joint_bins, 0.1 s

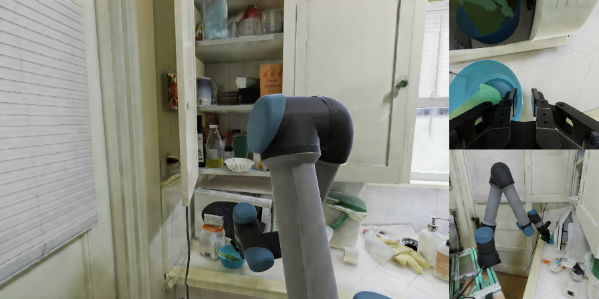R joints -197 -70 138 -186 -102 45, 496 -66 48, 38 -34 -86, -87 -45 -20, 21. Camera -137 438 579, 84 -53 -12, -54 -84 0

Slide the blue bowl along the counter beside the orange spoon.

128 128 128 128 128 129 0
